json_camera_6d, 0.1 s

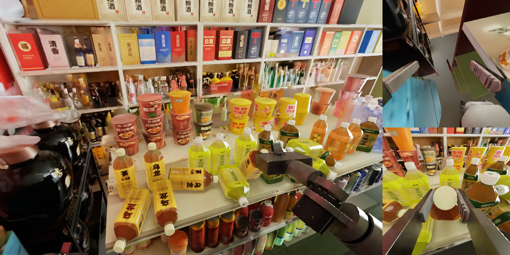R 277 95 690, -12 -14 98, 99 -6 11, 30. L -452 491 721, -5 27 96, 100 -1 5, 78. Base. Camera 604, 0 -89 -46
{"right": {"position": [0.277, 0.095, 0.690], "rotation": [-0.041, -0.988, -0.148, 0.992, -0.058, 0.110], "gripper": 0.030}, "left": {"position": [-0.452, 0.491, 0.721], "rotation": [-0.020, -0.963, 0.269, 0.999, -0.005, 0.054], "gripper": 0.078}, "base": [0.000, 0.000, 0.000]}

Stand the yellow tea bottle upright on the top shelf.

{"right": {"position": [0.275, 0.073, 0.703], "rotation": [-0.043, -0.988, -0.148, 0.992, -0.060, 0.109], "gripper": 0.000}, "left": {"position": [-0.452, 0.491, 0.721], "rotation": [-0.020, -0.963, 0.269, 0.999, -0.005, 0.054], "gripper": 0.078}, "base": [0.000, 0.000, 0.000]}
